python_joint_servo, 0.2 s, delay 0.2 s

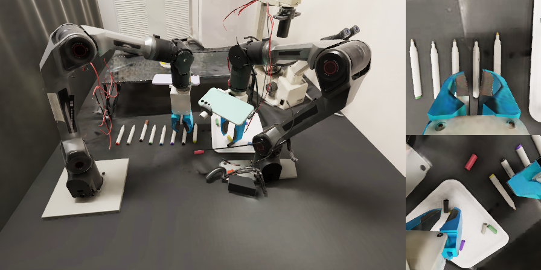R joints 36 59 -37 0 69 38, 141 -184 43, 9 5 -99, 80 60 10, 26. L joints -63 100 -74 13 63 71, 207 -20 37, 23 -1 -97, -14 -99 -2, 27. Camera -499 -22 569, 78 -8 -62, -11 -99 -1
right.servo_j([0.623, 1.024, -0.638, -0.003, 1.197, 0.657])
right.gripper.move(0.026)
left.servo_j([-1.105, 1.743, -1.284, 0.224, 1.100, 1.239])
left.gripper.move(0.027)

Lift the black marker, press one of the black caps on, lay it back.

right.servo_j([0.619, 1.001, -0.611, 0.000, 1.193, 0.673])
right.gripper.move(0.027)
left.servo_j([-1.099, 1.749, -1.254, 0.222, 1.055, 1.238])
left.gripper.move(0.028)
